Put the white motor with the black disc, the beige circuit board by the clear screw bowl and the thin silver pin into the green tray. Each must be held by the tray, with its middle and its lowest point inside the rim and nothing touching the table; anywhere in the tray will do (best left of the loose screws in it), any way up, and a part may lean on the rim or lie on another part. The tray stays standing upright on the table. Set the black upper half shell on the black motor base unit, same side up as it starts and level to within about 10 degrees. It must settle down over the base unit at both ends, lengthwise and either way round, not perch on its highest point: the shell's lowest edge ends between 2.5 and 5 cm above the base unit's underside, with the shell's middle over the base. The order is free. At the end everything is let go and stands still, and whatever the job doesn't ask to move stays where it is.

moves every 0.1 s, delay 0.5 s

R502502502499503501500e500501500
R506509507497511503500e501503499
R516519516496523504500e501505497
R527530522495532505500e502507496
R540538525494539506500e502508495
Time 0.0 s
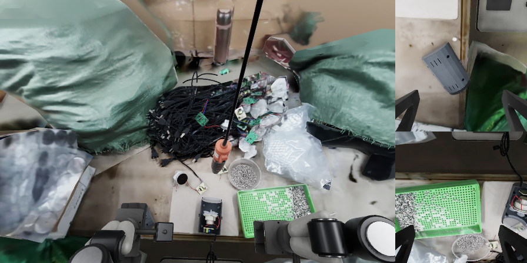C563 R543650252501600500400501503089e602584193 L452661255499600501499501400089e397574203

R554544526495544504500e502508494
R567547523497545501500e502508494
R574547516499544498500e502508494
R578543508500540495500e502508494
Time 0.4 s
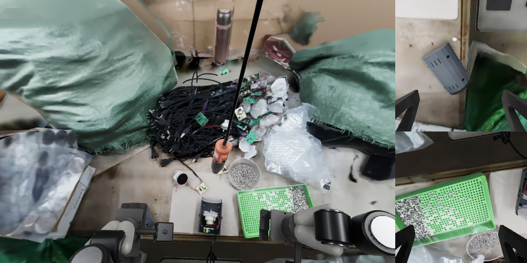C563 R550657259497600497405498531089e602585192 L452661255499600501499501400089e397574203

R572536501501534494500e501507495
R558527496501525494500e501505496
R534516496501515497500e501504497
R511506499501506500500e500502499
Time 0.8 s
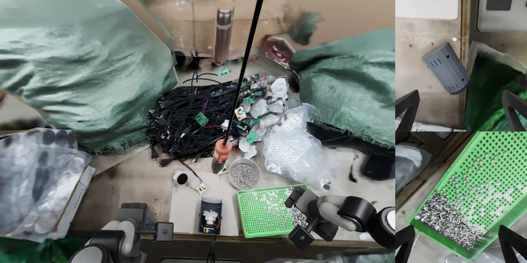C563 R578674269493600497442498582089e603588190 L452661255499600501499501400089e397574203

R499502500
R496501500
R496502500
R496502500
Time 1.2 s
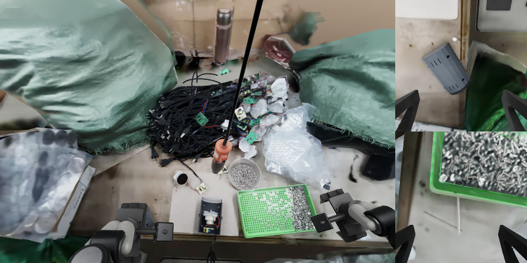C563 R603685267502600499476501597089e603589189 L452661255499600501499501400089e397574203

R496502500
R497502500
R498501500
hold
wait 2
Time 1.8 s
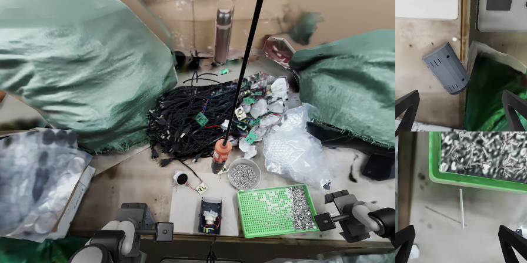C563 R603685267501600500477501597089e604590189 L452661255499600501499501400089e397574203

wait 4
R499502500500499500460
R499503501500498500460
R498504502500496500460
R499504503500496500478
R499503502500497500494
R500502502
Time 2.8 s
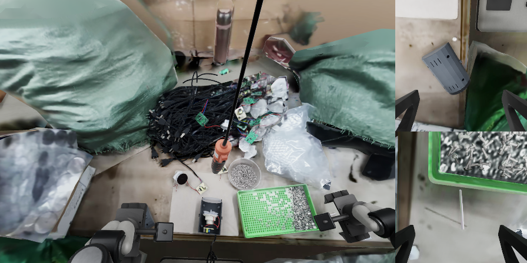C563 R603685267501600500477500597075e604590189 L452661255499600501499501400089e397574203

R501503501499497499500
R500504501499496499500
R499504501499496500500
R500502501
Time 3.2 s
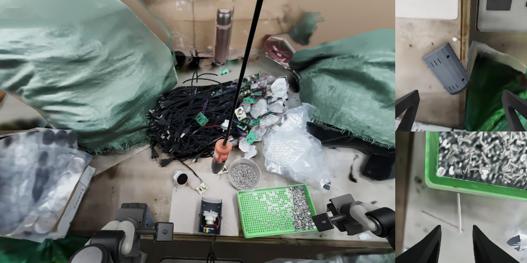C563 R602687268500600500474500597033e603592189 L452661255499600501499501400089e397574203

R501502501
R501503501
R501504500
R501505500
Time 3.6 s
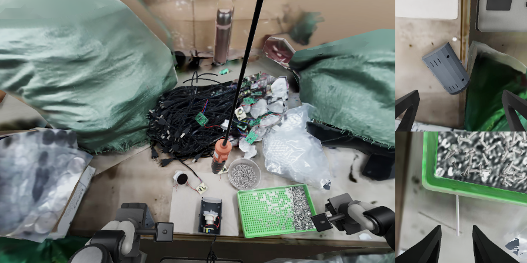C563 R602688269501600500471500596032e603594189 L452661255499600501499501400089e397574203

R501503500
R500503500
R501503500
R501504500
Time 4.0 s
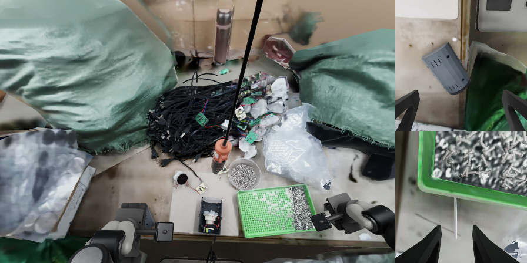C563 R602689269501600500471500596032e603596190 L452661255499600501499501400089e397574203

R501504500
R501502500
R501503500
R501504500
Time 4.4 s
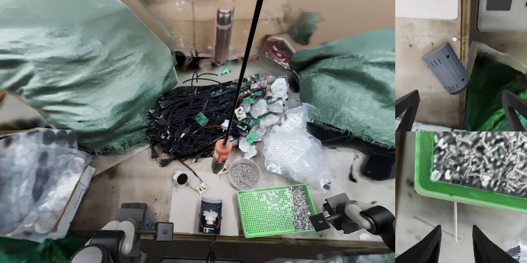C563 R602691269501600500471500596032e603597190 L452661255499600501499501400089e397574203

R501503500
R500503499
R501503500
R501503500
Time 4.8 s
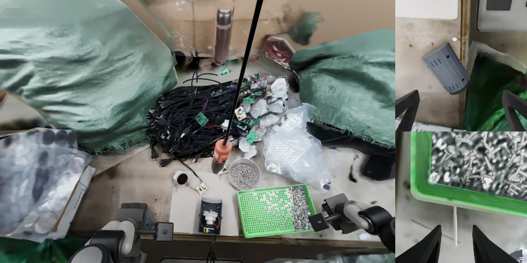C563 R602692269501600500471500596032e602598190 L452661255499600501499501400089e397574203

R501503500
R501503500
R501503500
R501503500
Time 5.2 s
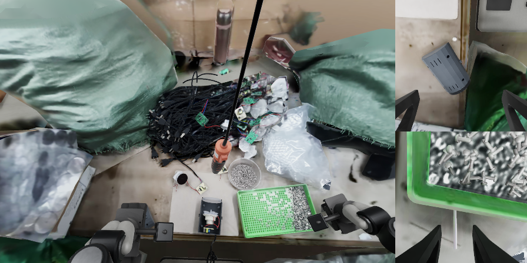C563 R602694269501600500471501596032e602599190 L452661255499600501499501400089e397574203

R501504500
R501503500
R500503500
R501503501
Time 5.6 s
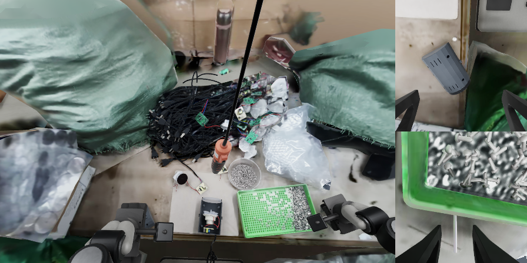C563 R602695269501600499471501596032e602601190 L452661255499600501499501400089e397574203

R500500500
R500500500
hold
hold
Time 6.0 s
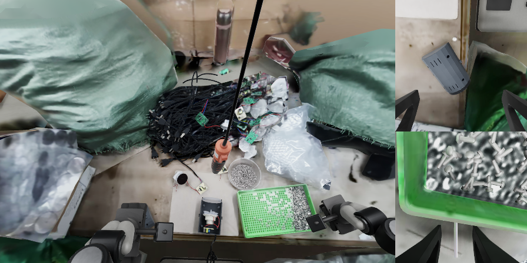C563 R602696269501600499470501596032e602602190 L452661255499600501499501400089e397574203

R501501500
R501502500
hold
hold
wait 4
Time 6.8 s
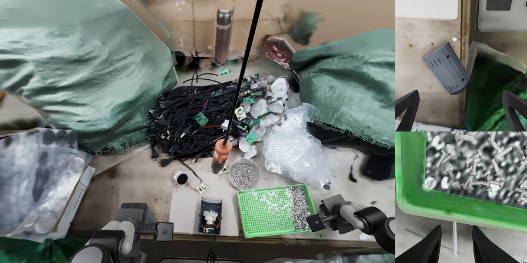C563 R602696269501600499470501595032e601602190 L452661255499600501499501400089e397574203

hold
hold
R500501499500500500467
R500502499500500500467
R500502499500500500481
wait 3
R498483500
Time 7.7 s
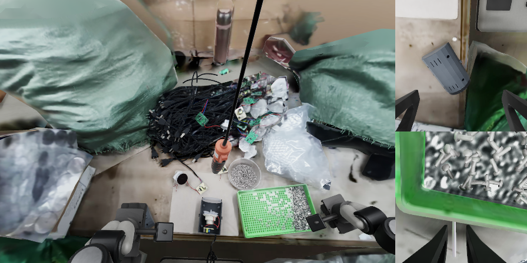C563 R602696269501600499470501595002e601602190 L452661255499600501499501400089e397574203

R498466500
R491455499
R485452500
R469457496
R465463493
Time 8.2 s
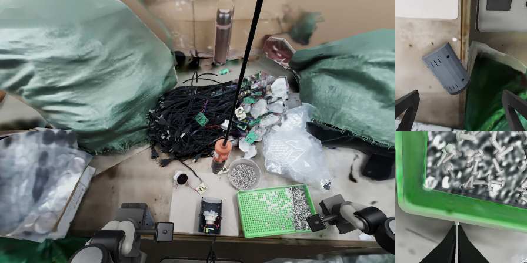C563 R601695268500600499470501595002e602599190 L452661255499600501499501400089e397574203

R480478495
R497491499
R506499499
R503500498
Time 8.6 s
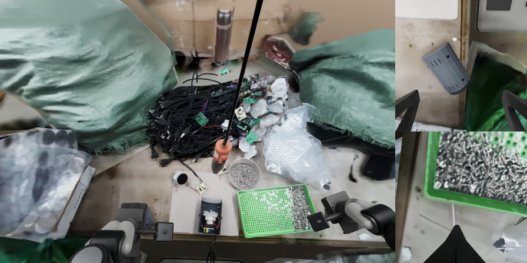C563 R593678269500600500470500595000e604587189 L452661255499600501499501400089e397574203

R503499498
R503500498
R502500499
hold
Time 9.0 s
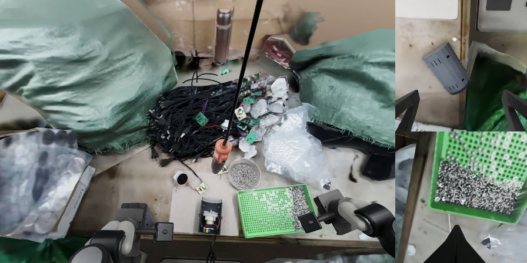C563 R586673268500600501469499595000e604581188 L452661255499600501499501400089e397574203

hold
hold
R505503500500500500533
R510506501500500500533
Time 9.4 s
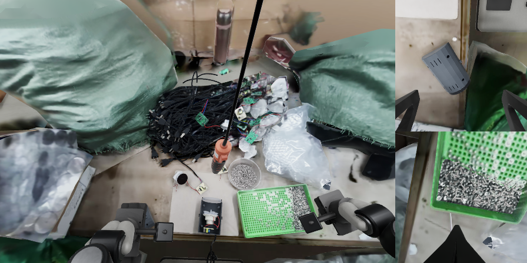C563 R587673268501600500469500595000e604581188 L452661255499600501499501400089e397574203

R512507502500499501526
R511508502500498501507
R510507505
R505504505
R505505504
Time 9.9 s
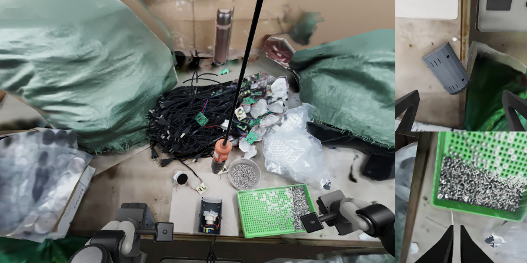C563 R590674268502600499471501596026e604582188 L452661255499600501499501400089e397574203

R507506504
R511508505
R509508505
R507507505
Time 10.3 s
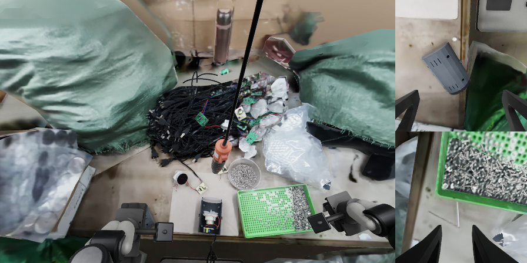C563 R595677267501600498471502596032e604584188 L452661255499600501499501400089e397574203

R504505504
R503506504
R502507504502498501500
R502508504
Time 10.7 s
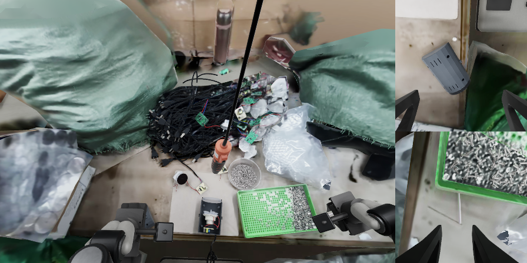C563 R600680268501600498471502596032e604586189 L452661255499600501499501400089e397574203

R500507503
R501506504
R500505504
R500505504
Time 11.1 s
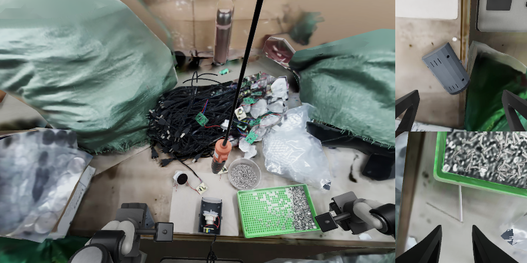C563 R603682268501600498471502596032e604589189 L452661255499600501499501400089e397574203

R499503503
R499503503
R499503504
R498504504
